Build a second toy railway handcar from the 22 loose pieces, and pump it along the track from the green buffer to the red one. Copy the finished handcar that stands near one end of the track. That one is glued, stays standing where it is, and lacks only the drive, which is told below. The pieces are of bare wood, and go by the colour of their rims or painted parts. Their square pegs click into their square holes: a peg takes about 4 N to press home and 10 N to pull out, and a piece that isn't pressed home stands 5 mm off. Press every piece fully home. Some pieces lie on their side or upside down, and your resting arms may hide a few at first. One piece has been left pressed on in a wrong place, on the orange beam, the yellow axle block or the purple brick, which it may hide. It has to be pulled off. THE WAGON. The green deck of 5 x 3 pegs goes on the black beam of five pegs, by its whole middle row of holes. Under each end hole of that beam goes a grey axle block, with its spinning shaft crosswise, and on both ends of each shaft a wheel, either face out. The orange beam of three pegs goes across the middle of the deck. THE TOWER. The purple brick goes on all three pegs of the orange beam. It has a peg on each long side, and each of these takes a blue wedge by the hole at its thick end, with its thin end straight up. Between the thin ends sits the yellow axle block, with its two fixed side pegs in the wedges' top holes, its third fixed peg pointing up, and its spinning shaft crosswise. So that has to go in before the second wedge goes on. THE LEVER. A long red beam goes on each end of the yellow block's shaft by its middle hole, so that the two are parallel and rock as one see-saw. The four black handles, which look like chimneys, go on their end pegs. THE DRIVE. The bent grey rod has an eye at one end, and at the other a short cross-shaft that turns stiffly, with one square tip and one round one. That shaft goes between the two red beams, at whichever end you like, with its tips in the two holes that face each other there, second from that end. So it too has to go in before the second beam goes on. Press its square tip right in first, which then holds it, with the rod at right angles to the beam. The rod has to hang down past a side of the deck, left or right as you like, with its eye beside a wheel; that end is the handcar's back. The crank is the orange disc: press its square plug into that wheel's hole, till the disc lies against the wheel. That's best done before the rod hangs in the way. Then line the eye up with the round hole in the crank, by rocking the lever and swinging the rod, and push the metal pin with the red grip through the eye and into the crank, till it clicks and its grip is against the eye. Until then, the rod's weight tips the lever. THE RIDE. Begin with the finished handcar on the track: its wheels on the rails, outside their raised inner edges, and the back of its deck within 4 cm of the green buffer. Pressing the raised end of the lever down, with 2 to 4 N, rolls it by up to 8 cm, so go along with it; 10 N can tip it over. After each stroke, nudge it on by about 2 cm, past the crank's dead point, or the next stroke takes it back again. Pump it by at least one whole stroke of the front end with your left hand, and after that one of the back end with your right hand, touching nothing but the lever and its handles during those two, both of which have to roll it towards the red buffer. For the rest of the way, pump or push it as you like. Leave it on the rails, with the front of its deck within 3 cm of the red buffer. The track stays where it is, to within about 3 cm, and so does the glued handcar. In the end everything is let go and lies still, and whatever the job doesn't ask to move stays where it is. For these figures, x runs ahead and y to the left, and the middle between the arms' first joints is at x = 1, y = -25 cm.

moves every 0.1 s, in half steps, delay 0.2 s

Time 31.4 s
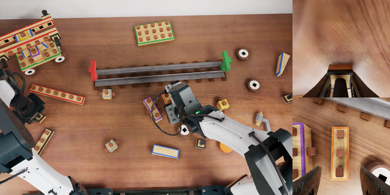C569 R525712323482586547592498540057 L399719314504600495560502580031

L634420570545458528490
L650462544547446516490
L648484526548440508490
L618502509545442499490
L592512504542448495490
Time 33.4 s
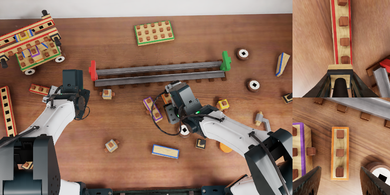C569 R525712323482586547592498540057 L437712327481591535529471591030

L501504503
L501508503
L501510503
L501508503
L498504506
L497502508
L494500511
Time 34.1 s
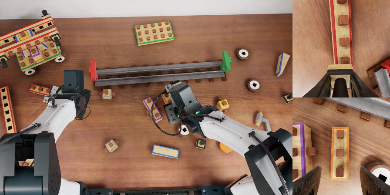C569 R525712323482586547592498540057 L437714328481592535529471591030

L492496516
L492494518
L491490525
L493486525506500500490
L493486525506500500490
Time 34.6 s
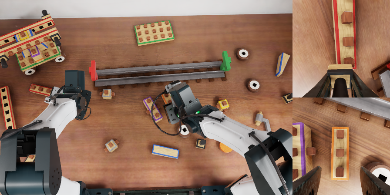C569 R525712323482586547592498540057 L437715327481592533529473592030

L493486521
L493486521
L493486521
L493486521
L494488517
L496490511
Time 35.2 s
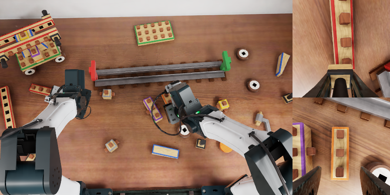C569 R525712323482586547592498540057 L436715329480592534529472592030

L500494506
L501496504
L501496503
hold
hold
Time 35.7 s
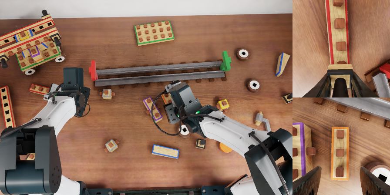C569 R525712323482586547592498540057 L436714330480591536529471591030

hold
L499500502
L498500506
L497500508
L497502508
L496506505
L496508505
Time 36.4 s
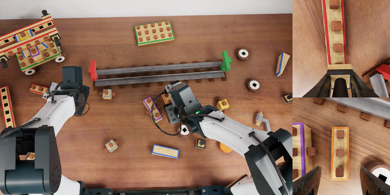C569 R525712323482586547592498540057 L435713332480591536529470591031

L495506507
L497506508
L499508504
L500510500
L501510498
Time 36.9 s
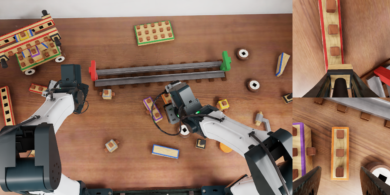C569 R525712323482586547592498540057 L434713333480591537529469591031

L499510496
L499510496
L501510496
L501510496
L499510496
L501502498
L500496500500500500490
L500492500
L501492498
L506492489
L508492484
L510494478498498499490
L510494478
L511494474
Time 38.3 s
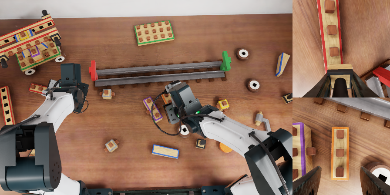C569 R525712323482586547592498540057 L434713333480591536529470591031

L512492472
L514494467
L514496467500496500490
L512496470
L510496476
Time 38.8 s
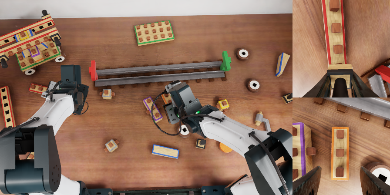C569 R525712323482586547592498540057 L435713331481591536529470591031

L507494479
L505496479
L505496479
L505496479
L503496486
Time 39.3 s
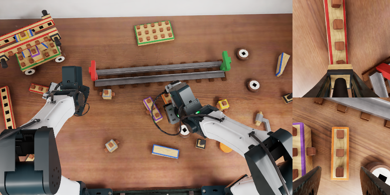C569 R525712323482586547592498540057 L436713330481591536528470591031

L501498492
L499500496
hold
hold
hold
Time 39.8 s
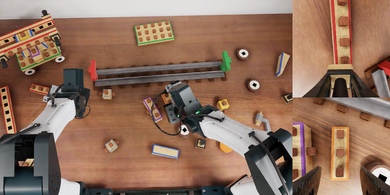C569 R525712323482586547592498540057 L436712328480591536527470592031

hold
L502504501
L505510504
L502510507
L498510512
L494510513
L492510516
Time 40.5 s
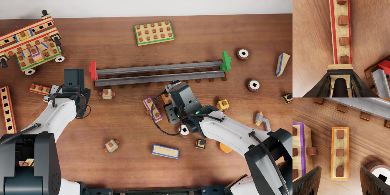C569 R525712323482586547592498540057 L437712328480591536527470591031

L492512518
L492510523
L491506525
L493502525
L493498525
L493498525
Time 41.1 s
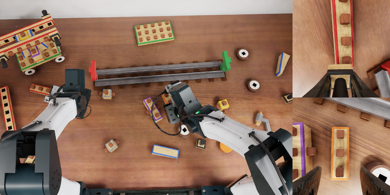C569 R525712323482586547592498540057 L437714328480592535527471592031

L492500523
L492500523
L494500517
L499500510
L501500504
hold
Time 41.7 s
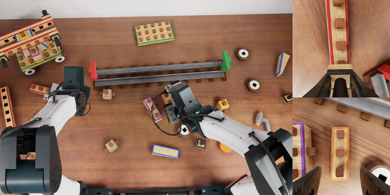C569 R525712323482586547592498540057 L436714331479591536527470592031

hold
hold
L501502504
L498502506
L495502507
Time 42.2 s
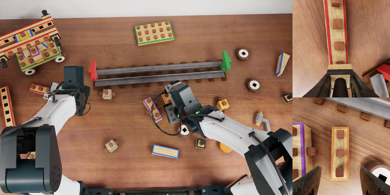C569 R525712323482586547592498540057 L436714331480591536528470591031

L495500507
L497500509
L497500509
L497500509
L495500507
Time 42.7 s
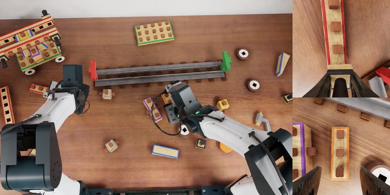C569 R525712323482586547592498540057 L435714333480591536528470591031

L496500505
hold
hold
hold
hold
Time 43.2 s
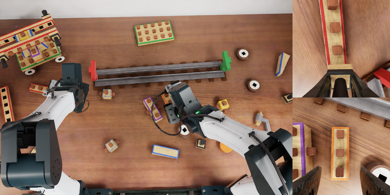C569 R525712323482586547592498540057 L435714334480591536528470591031

L499502502491496497490
L497506501484492492490
L499506502481492489490
L500506500480494485490
L503506499479494482490
L503506499477496481490
L505508498477496481490
